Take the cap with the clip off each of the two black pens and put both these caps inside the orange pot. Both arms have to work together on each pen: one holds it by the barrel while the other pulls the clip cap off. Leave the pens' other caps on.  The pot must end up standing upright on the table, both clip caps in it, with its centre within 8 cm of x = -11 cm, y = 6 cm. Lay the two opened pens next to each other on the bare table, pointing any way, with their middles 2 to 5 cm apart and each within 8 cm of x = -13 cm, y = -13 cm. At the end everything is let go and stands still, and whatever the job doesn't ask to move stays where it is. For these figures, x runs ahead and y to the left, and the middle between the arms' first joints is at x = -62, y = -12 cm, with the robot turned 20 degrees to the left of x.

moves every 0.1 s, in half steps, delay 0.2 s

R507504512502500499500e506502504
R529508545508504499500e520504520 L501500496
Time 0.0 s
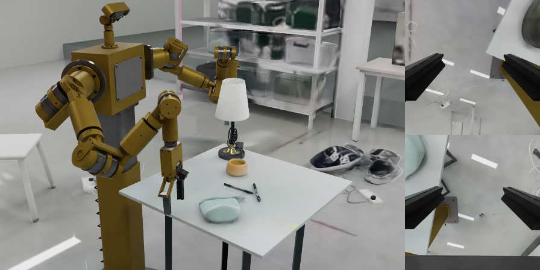C520 R477687585503600499465501406092e429636566 L535689817497600504468502405091e524641858

R554518589515506501500e541504542 L501500496
R574522633518506502500e560502565
R583524670518508504500e572496587
R587522696516508503500e581484605
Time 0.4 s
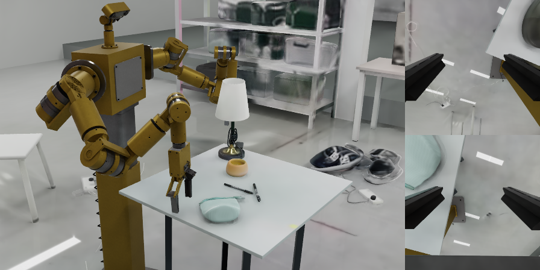C520 R485691598503600507460507409092e434637572 L535689817497600504467502405091e524641858

R584520706510508503500e582470619
R575516705500506500500e580454631
R568512692490508495500e569440637
R566506668483508489500e557428639
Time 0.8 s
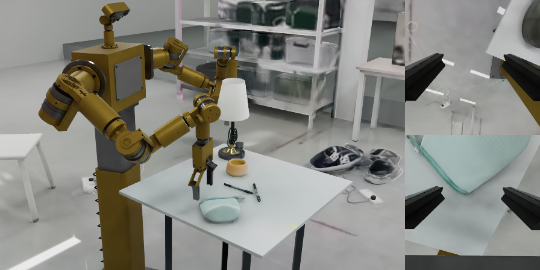C520 R501697632501599516452514414092e448635590 L535689817497600504467502405091e524641858

R565498638479506482500e540424632
R568488605477506477500e526424623
R568476582477506472500e512430608
R563468556480506473500e503440590
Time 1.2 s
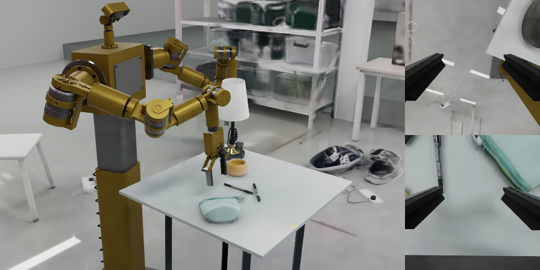C520 R517701668511599501444507418092e460620620 L535689817497600504467502405091e524641858

R552468538487504477500e498454565
R530476523493502486500e498472535
R512486510496500495500e497490516
R501494508
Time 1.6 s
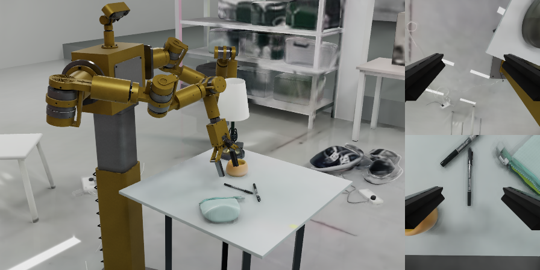C520 R530696677527595488440507420092e461609636 L535689817497600504467502405091e524641858

R498496507
R499496504
R499498504
R499498504
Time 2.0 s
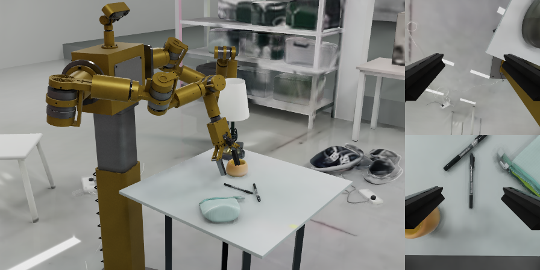C520 R531696677529595486440506420092e461608639 L535689817497600504467502405091e524641858

R499498503
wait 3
R503514501e500508500
R510540503e496522508
R508546504e495524510
R497526503e497514503
R496506501
hold
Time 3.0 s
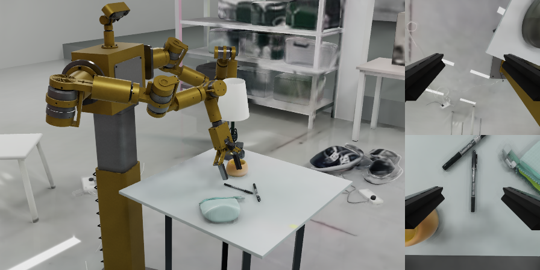C520 R533701677529595486440507420092e460611641 L535689817497600504467502405091e524641858

hold
hold
R502512499499500498460
R503524497499500498460
R502530495499500498460
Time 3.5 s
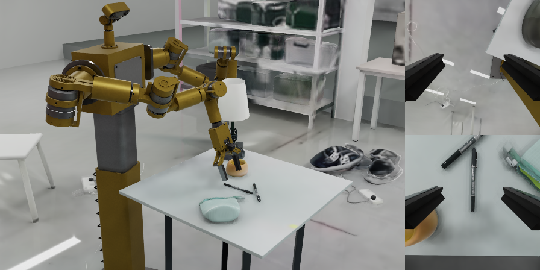C520 R533702678529595486440507420087e460612641 L535689817497600504468502405091e524641858

R502526495499500498464
R503522497500500500481
R505520496500500500493
R501514497
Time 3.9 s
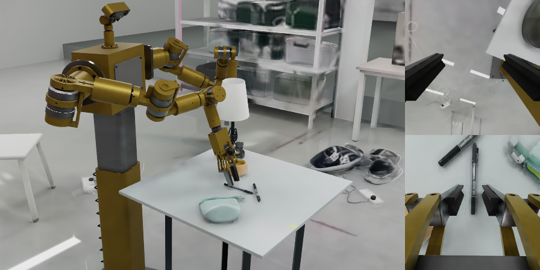C520 R534707678531594486440508420029e459615640 L535689817497600504468502405091e524641858

R500508500
R502506499500500500496
R500504500
R500504500500500500495
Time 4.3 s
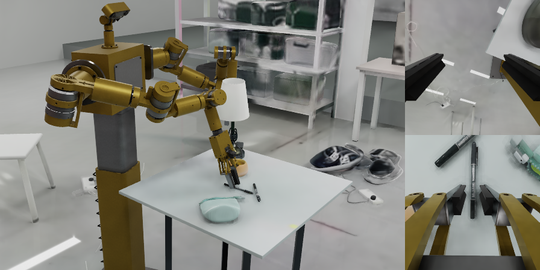C520 R534709677531594486440508420024e459616641 L535689817497600504468502405091e524641858

hold
R500502500
R502504499
R502502499500500500489
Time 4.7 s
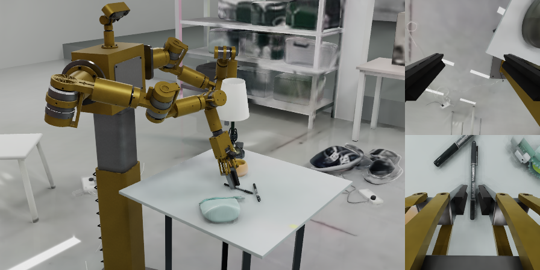C520 R534710677531594486440508420019e459616641 L535689817497600504468502405091e524641858

R498500501500500500488
R498500501500500500494
hold
hold
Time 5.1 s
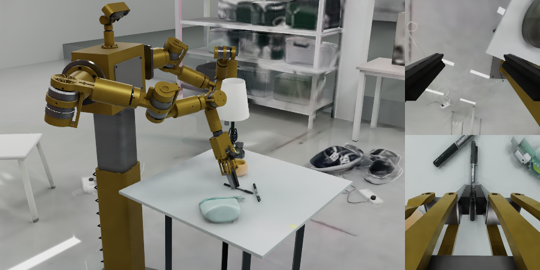C520 R535710677531594486440508420007e459616641 L535689817497600504468502405091e524641858

hold
R500488500500500500493
R498476501500500500493
R498472501500500500494
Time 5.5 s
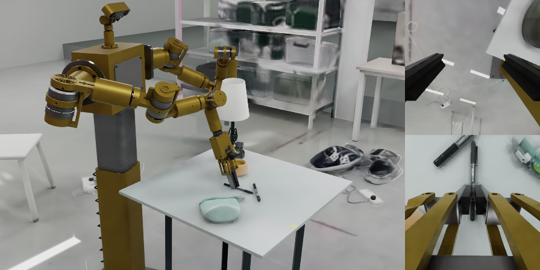C520 R534710677531594486440508420007e459616641 L535689817497600504468502405091e524641858

R497470499
R497470499
R499474498e501500497
R502486499e500504500
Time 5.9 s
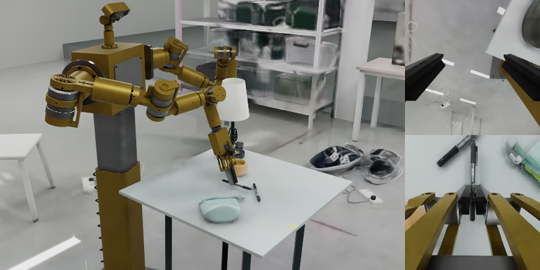C520 R533705677530594486441507420007e460614640 L535689817497600504468502405091e524641858

R501496504
hold
hold
hold
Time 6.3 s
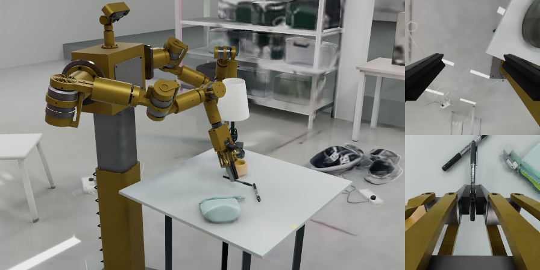C520 R534702677531594486440508420007e460614639 L535689817497600504468502405091e524641858

R497500503500496500494e499502498
R490498512499486503494e501508496
R481498524499476504494e499514492
R473494536499466504494e499520485
R467490538499456504494e498526482
R464486541499450504494e496532478
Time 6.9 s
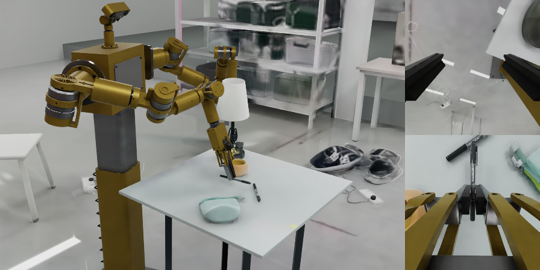C520 R530701681531595489453505412007e460616638 L535689817497600504468502405091e524641858

R462484535498446501494e496534476
R459480534497444499494e493536475
R460478525497446497494e493536475
R461476521496448495494e491534476
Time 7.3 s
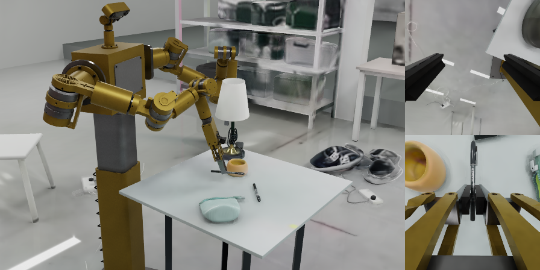C520 R522698689531595500492503400007e459622633 L535689817497600504468502405091e524641858

R466476512495452493494e491532476
R470478507497460492494e492528477
R475482503497468492494e493524481
R483488500498476494494e493518488
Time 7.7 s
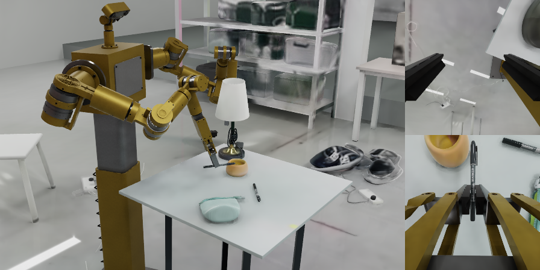C520 R514692694533594509531498405007e457629629 L535689817497600504468502405091e524641858

R491494499499486496494e495510493
R497498499e499504498
hold
hold
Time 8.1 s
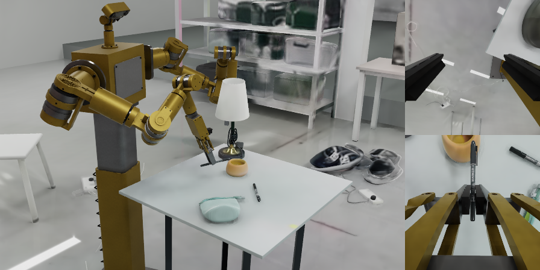C520 R511690694535593513545495411007e456632626 L535689817497600504468502405091e524641858

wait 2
L501494497500504500500e504496499
L497484492500512500500e509484497
L495468485497522499500e519470495
L494452483497532499500e525454493
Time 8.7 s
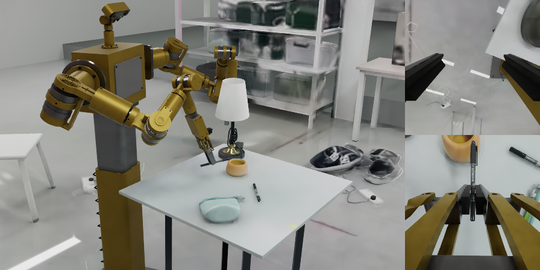C520 R511690694535593513545495411007e456632626 L535688817497600503465502406091e525640858

L491440486499540498500e531440493
L486430492499544498500e531428493
L481426501502546499500e528420496
L476424511504548499500e525414499
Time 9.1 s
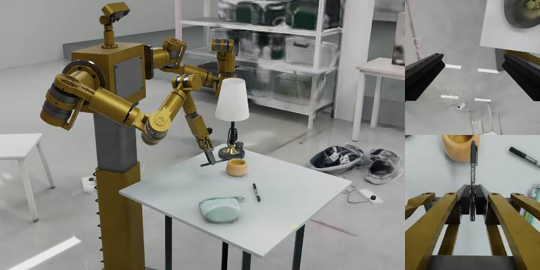C520 R511690694535593513545495411007e456632626 L531678814497600504441501419091e530630856

L473424520506548500500e518412504
L472430527506544500500e512412509
L468434535506540500500e505418513
L467442538509536501500e500426513
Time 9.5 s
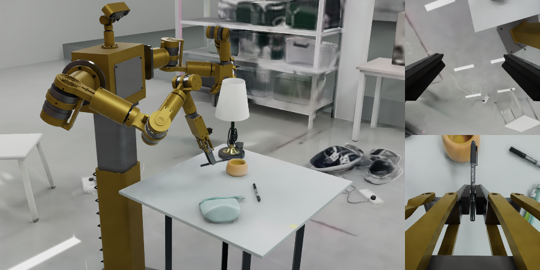C520 R511690694535593513545495411007e456632626 L524663817497600509415502447091e534613857

L471450536508530504500e497436514
L474460533506524504500e495450515
L479470525504516501500e495462510
L488482515502508499500e496476506
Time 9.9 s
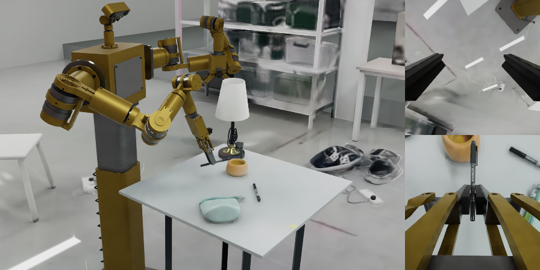C520 R511690694535593513545495411007e456632626 L517652825497599516404501471091e535599859

L498494505e499492503
hold
hold
hold
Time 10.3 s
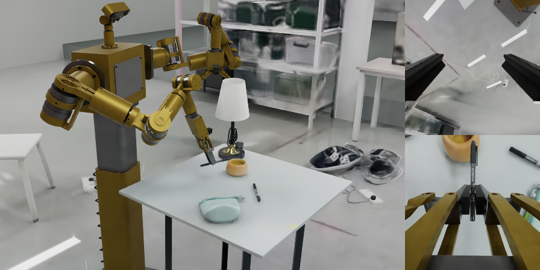C520 R511690694535593513545495411007e456632626 L514649828497598518403501477091e534595860

hold
L495500493501498502500e502498493
L485500476500494506500e505492483
L468500452500486513500e507486472
L451500429501478519500e509478456
L439500409504470522500e512474445
L435500392506462523500e511468432
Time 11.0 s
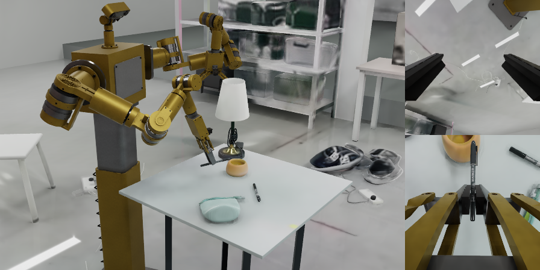C520 R511690694535593513545495411007e456632626 L509649820488598517405494468091e535593856

L432502373508456523500e508464423
L436508359511448519500e504462413
L446518347514442516500e497460405
L462532337517436511500e491460401
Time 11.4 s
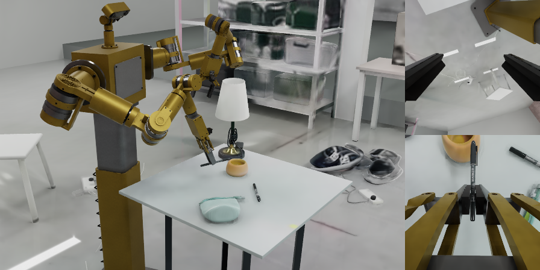C520 R511690694535593513545495411007e456632626 L494650795466593513423481439091e537586842

L485548331517432505500e484460399
L508562331515432499500e478462399
L536572336514432491500e471466402
L561576346510432486500e468470405
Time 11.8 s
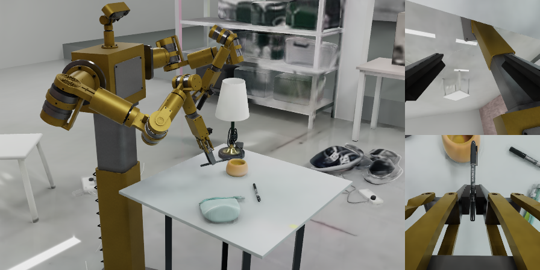C520 R511690694535593513545495411007e456632626 L488658758455589502466485407091e535579822

L581574360506438481500e464476413
L597566375503444478500e462480420
L601554391498452477500e462482431
L597538411494460479500e467486444
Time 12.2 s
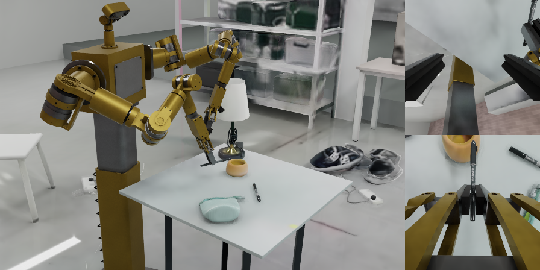C520 R511690694535593513545495411007e456632626 L500672728466593488510491401091e529573805

L587524430495468481500e472490457
L568514452496478484500e478494468
L537506474497488491500e487496483
L514502491e496496495
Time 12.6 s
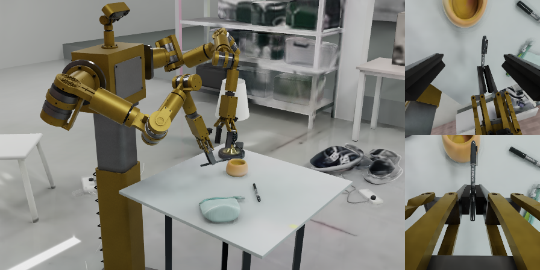C520 R511690694535593513545495411007e456632626 L522681706488596476541483411091e522570792

hold
hold
hold
hold
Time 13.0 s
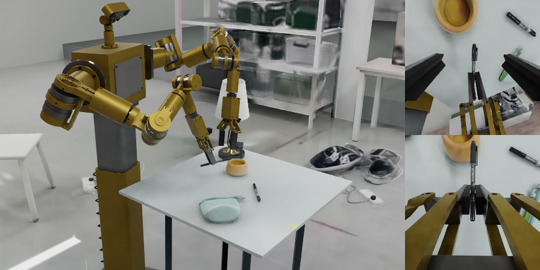C520 R511690694535593513545495411007e456632626 L526681704492596475544481412091e521570790

L499510496500500500460
L497522492500500500460
L495528493500500500460
L495528491500500500466
L495528491501500502483
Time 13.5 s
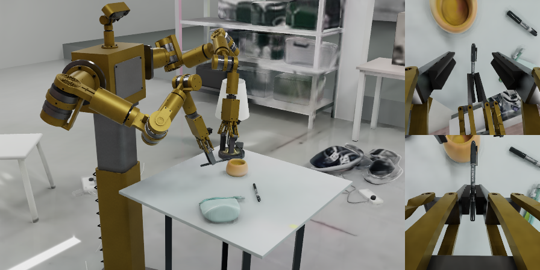C520 R511690694535593513545495411007e456632626 L526684703492596475544481412053e520571789

L495528491501500502494
L496520495
L497514499
L499514498
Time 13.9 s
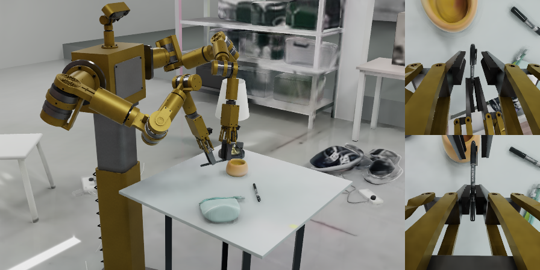C520 R511690694535593513545495411007e456632626 L525689701491596475545481413027e520575787

L499508498500500500472
L500502500500500500472
L500502500500500500485
L498502501500500500488
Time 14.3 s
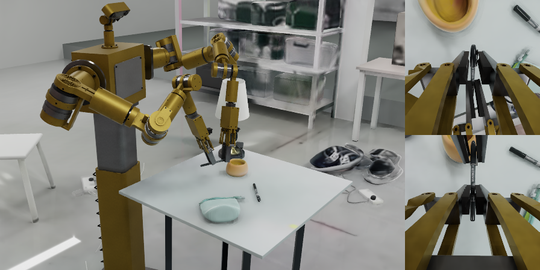C520 R511690694535593513545495411007e456632626 L525691701491596475544481412014e520576786

L500500500500500500488
L500500500500498500488
L505500502
L511500507
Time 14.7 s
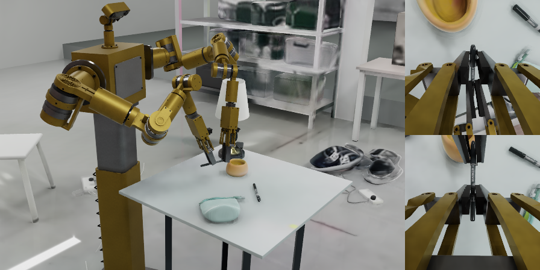C520 R511690694535593512545495411007e456632626 L525691700491596474544481412012e520576786

L513500506
L514500508
L515500507
L510498505
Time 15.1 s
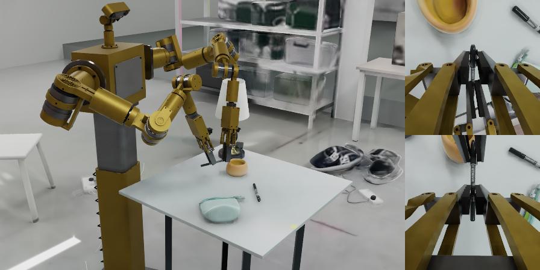C520 R511690694535593513545495411007e456632626 L526691701491596475544481412012e521576787

L510500505
L510500505
L508500504
L506500504
